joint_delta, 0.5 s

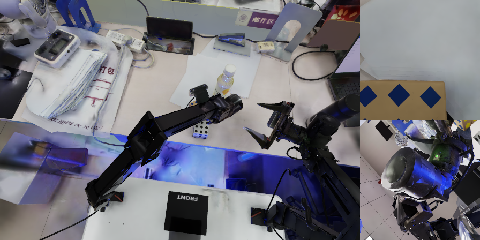R joints -8 74 32 17 -77 108, 295 -182 202, 36 93 -9, -67 19 -72, 87. L joints -51 137 115 -62 -36 -80, 384 -10 36, 48 31 -82, 52 -85 -2, 57. Camera 22 41 785, 37 2 -93, 11 -99 2

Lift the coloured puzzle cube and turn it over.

R500500500500500500501 L494372404574522573484
